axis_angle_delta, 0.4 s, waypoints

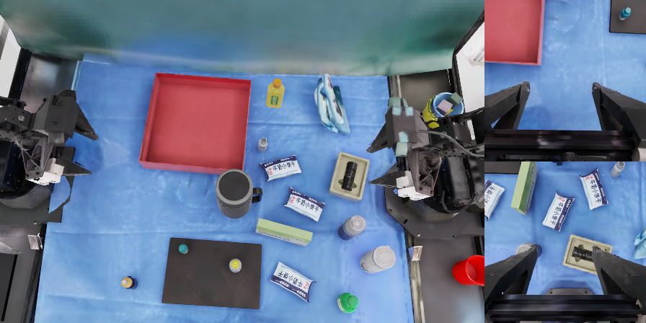R -8 -270 247, 1 55 -84, 100 0 1, 55. L 1 261 236, 1 -52 -85, -100 1 -2, 64. Camera -272 -29 942, 35 0 -94, 3 -100 1

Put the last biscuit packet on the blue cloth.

right position: 0.1 0.0 -0.3; rotation: 0.91 -0.29 0.29 0.9; gripper: 5.6
left position: 0.0 0.0 0.0; rotation: -0.94 0.32 0.14 0.1; gripper: 6.5
